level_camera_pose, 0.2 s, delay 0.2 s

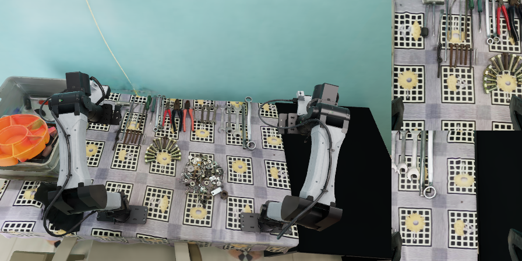R 355 673 436, 3 89 46, 100 0 -6, 98. L -321 675 477, 2 89 46, 100 1 -6, 98. Camera 977, 1 85 53, 100 -1 0
R589668359503589546600500494098 L420669369502589546600501494098

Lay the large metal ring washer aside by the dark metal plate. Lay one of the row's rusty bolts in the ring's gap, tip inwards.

R581676357492592539599503515061 L419676372512591539595501468098
